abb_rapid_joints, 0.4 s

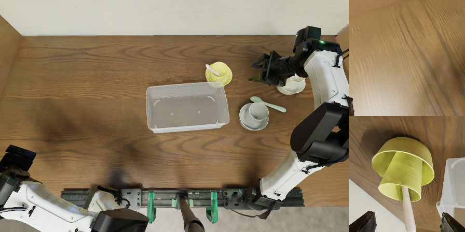R joints -14 117 103 -63 -34 90, 452 -270 160, 31 50 -81, -95 26 -20, 49. L joints 69 55 45 -35 0 1, 100 523 201, 23 66 -71, 94 -34 -1, 92. Camera 63 32 788, 32 0 -95, 0 -100 0
T_ROB_R: MoveAbsJ [-14.1,117.4,103.0,-62.6,-34.0,90.3], vmax, fine, tool0;
T_ROB_R: g_MoveTo 49.1;
T_ROB_L: MoveAbsJ [69.1,54.6,45.3,-35.4,0.3,0.5], vmax, fine, tool0;
T_ROB_L: g_MoveTo 91.8;

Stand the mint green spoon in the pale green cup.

T_ROB_R: MoveAbsJ [-21.5,120.4,101.3,-67.2,-28.0,84.1], vmax, fine, tool0;
T_ROB_R: g_MoveTo 50.2;
T_ROB_L: g_MoveTo 92.7;
